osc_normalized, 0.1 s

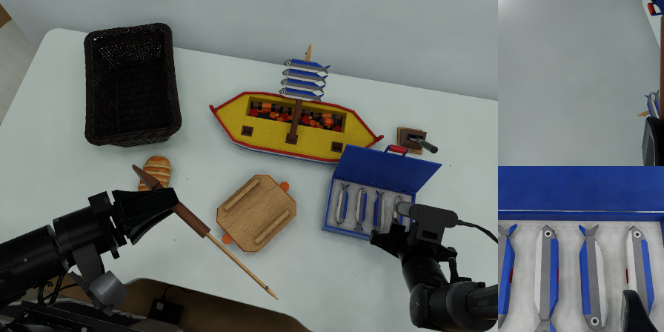R 345 -268 82, 66 0 -75, 1 -100 0, 29. L 222 113 360, 63 -75 -19, -12 15 -98, 14. Camera 116 -16 823, 36 8 -93, 23 -97 0

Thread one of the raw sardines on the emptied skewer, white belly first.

[-0.003, -0.005, -0.005, 0.000, 0.000, 0.000, 0.39, -0.004, -0.026, 0.042, 0.037, -0.097, -0.050, 1.00]
